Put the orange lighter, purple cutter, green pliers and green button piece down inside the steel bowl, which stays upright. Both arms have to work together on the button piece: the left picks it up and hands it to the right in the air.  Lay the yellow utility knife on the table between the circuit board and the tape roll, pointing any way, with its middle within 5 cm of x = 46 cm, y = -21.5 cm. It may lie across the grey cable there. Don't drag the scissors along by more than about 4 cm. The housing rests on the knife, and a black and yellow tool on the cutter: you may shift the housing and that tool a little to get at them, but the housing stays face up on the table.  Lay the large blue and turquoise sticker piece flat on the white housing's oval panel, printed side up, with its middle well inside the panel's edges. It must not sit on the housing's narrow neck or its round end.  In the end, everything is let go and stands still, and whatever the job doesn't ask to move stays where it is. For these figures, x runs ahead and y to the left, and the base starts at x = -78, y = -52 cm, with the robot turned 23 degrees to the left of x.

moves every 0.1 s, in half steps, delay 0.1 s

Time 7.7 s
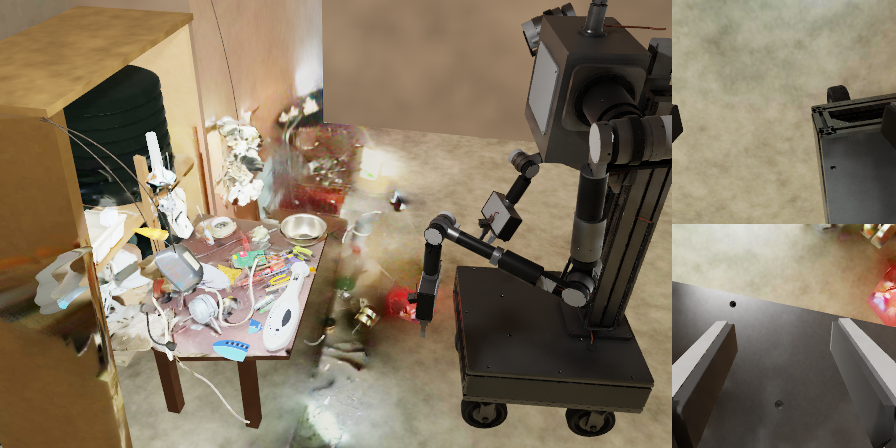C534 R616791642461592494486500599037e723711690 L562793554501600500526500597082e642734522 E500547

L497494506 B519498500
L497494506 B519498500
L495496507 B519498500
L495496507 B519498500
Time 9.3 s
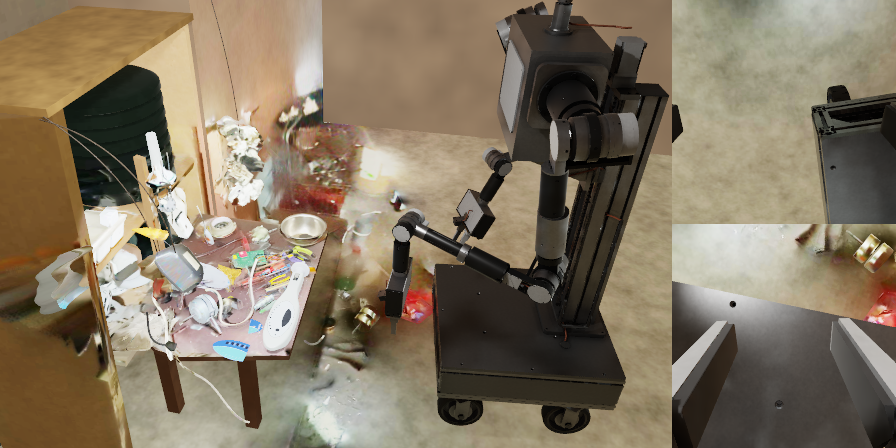C534 R597791645461592494486500599037e703711693 L542793557501600500526500597082e623734525 E500547

L495496507 B519498500
L497496506 B519499500
L497494506 B520499500
L495494509 B520499500
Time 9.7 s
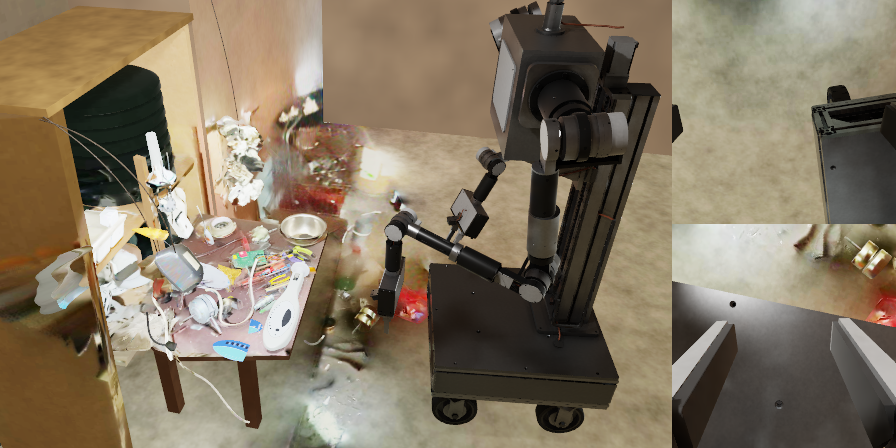C534 R592791645461592494486500599037e698711693 L537793558501600500526500597082e618734526 E500547

L495496507 B520498500
L495496507 B519498500
L495494507 B519498500
L495494507 B519498500
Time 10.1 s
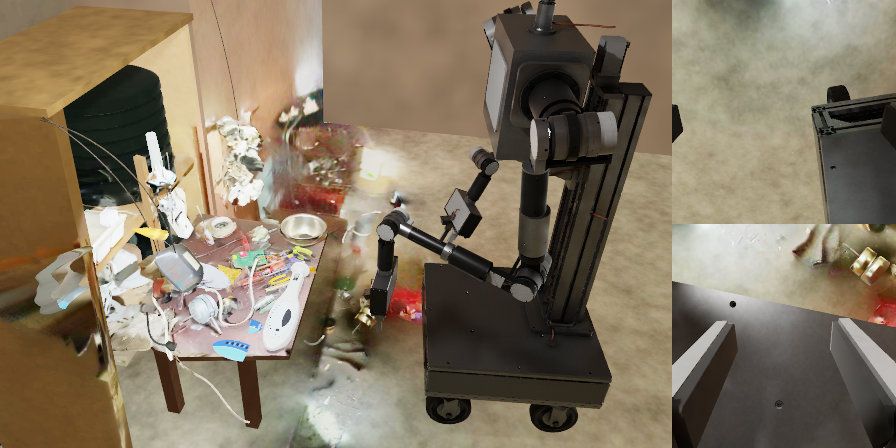C534 R587791646461592494486500599037e693711694 L533793559501600500526500597082e613734526 E500547

L497496506 B519498500
L497496506 B520498500
L495494509 B520498500
L495494509 B520498500
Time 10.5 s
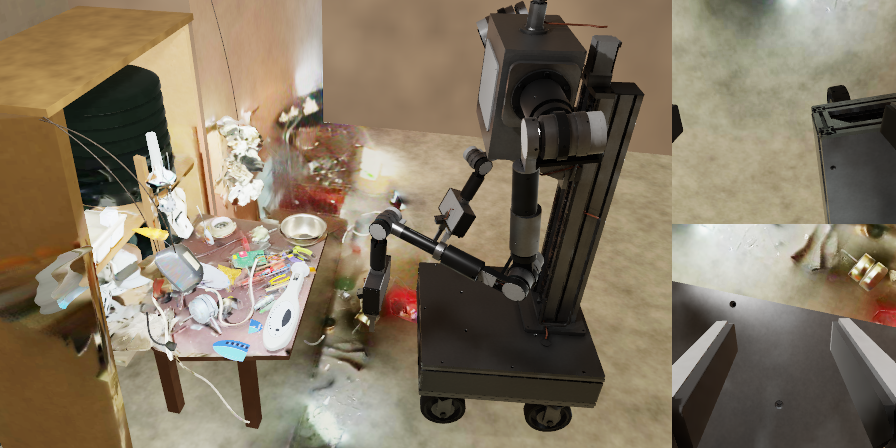C534 R583791647461592494486500599037e689711695 L528793559501600500526500597082e608734527 E500547

L495496507 B519498500
L495496507 B519498500
L495494507 B519498500
L497494506 B519498500
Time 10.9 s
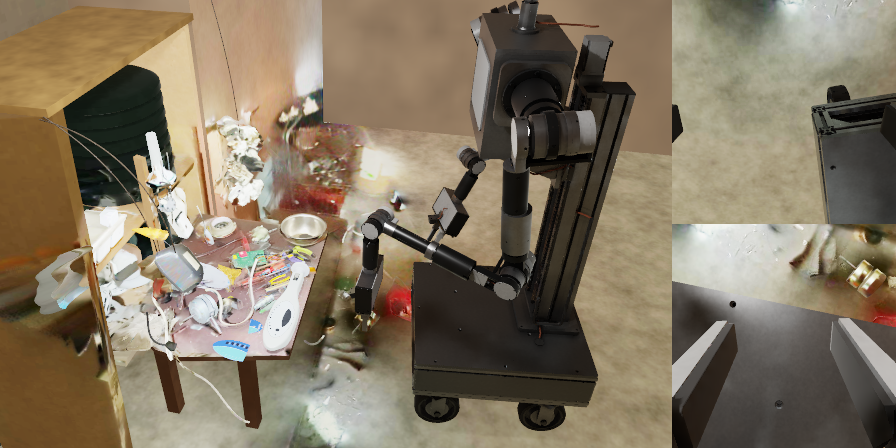C534 R578791647461592494486500599037e684711695 L523793560501600500526500597082e604734528 E500547

L497496506 B520498500
L496498504 B520498500
L496498504 B520498500
L498498504 B519498500
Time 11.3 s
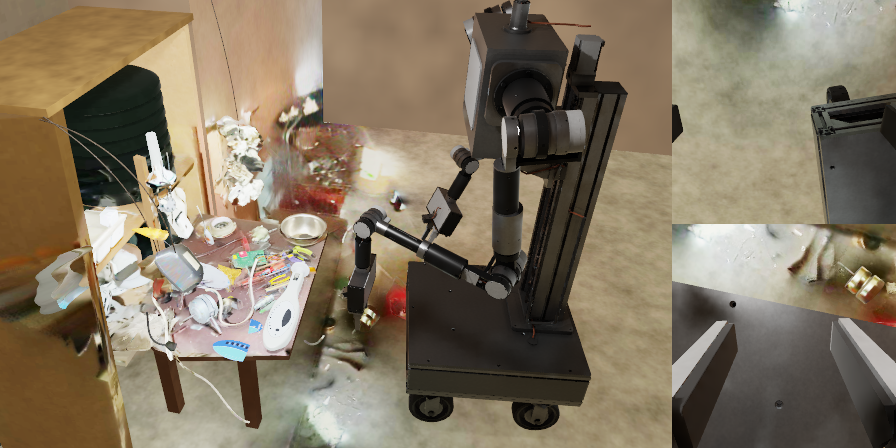C534 R573791648461592494486500599037e679711696 L518793561501600500526500597082e599734529 E500547

L498496504 B519498500
L496496504 B519498500
L496498504 B519498500
L498498504 B520499500
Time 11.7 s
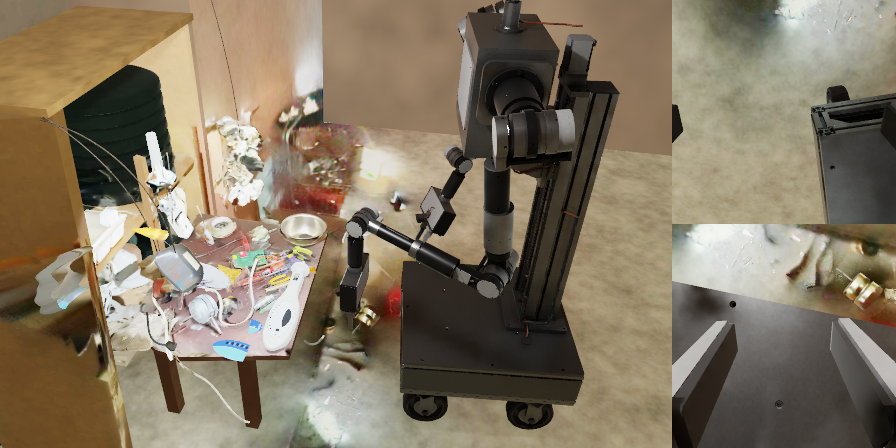C534 R568791649461592494486500599037e674711697 L513793562501600500526500597082e594734529 E500547

L498496504 B519499500
L496498504 B520499500
L496498504 B519498500
L498498504 B520498500
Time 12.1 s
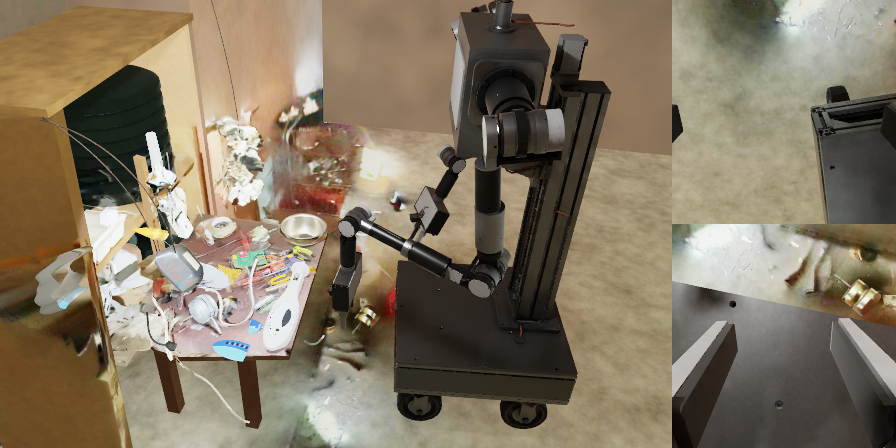C534 R563791649461592494486500599037e669711697 L508793562500600500526500597082e589734530 E500547

L498496504 B519498500
L496496504 B520498500
L496498504 B519498500
L498498504 B520498500
